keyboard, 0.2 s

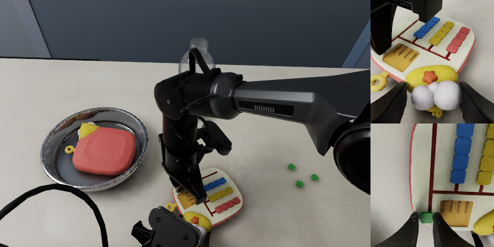R 9 475 267, -1 100 -3, 46 -2 -89, 13. L 34 484 175, 46 51 73, 85 -2 -52, 55. Camera 509, 3 73 68, 100 -4 0

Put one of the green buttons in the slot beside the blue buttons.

R> w1 i1 x13 L> x41
